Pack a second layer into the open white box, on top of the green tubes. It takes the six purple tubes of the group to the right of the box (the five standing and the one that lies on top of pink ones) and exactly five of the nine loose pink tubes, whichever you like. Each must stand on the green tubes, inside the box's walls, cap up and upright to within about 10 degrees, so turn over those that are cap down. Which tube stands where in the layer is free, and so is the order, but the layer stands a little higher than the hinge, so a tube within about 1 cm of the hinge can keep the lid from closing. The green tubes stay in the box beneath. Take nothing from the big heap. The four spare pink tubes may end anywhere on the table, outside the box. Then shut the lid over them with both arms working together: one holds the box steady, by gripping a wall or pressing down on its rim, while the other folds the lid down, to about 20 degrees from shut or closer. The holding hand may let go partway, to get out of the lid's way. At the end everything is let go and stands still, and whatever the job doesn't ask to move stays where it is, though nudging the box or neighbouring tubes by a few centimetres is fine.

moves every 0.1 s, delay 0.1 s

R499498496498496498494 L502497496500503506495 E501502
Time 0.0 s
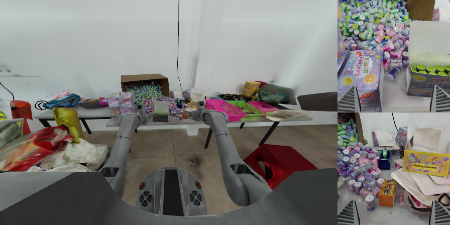C531 R558612441495543590600501505119e554593285 L450620438500547588600498501119e438594283 E500530

R497495492495493495494 L503494492499507512495
R497491488493489492485 L502492486498510519487
R496488485492486491489 L499489483498511523490
R499487482491486490483 L500487481498512525485
R500486481491486489489 L499486480498513525490
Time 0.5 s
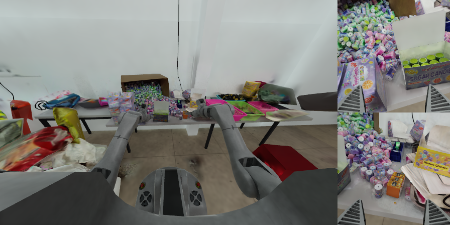C531 R555610435485553583597492523098e565591289 L454616433501549587596525485101e429591284 E500530

R500486480492486489483 L499484479497514525485
R501486479492486489490 L498482479497514526490
R500486478491485489483 L498480479496514525485
R507485479491487488489e575437523 L498479480496513525491
R512484477490487486483e563432522 L496476481496514524485
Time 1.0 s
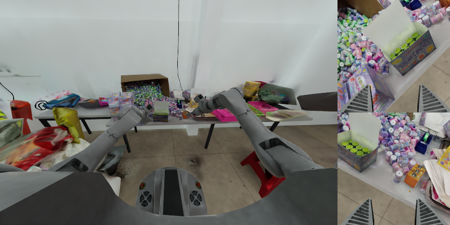C531 R548607423473568568585484550068e589579298 L459611420502556583569559458075e411577290 E500530

R516481476490486486490e551432520 L498476480496515523490
R518474485494488488487 L503480478494516523485e488467518
R504479482494487490493 L508484474492517523491
R500482481494486490495 L505479477493518522490
R498481481494485490500e511449513 L500471483494517520495
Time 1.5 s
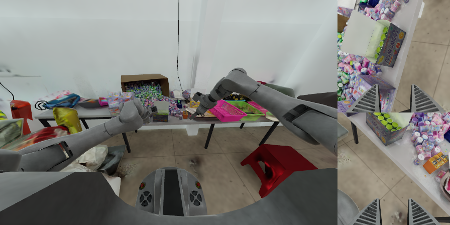C531 R549606407474585546565480574045e607553306 L463606406502567574526571435050e402557299 E500530

R496480482494485490500e507449512 L502472483494518519495
R496477484494486491500 L504474482493519519500
R494480483494486491500 L505478480492519518500
R492485480494485491500 L506476482492520517500
R491488478493484491500 L506472484493521515500
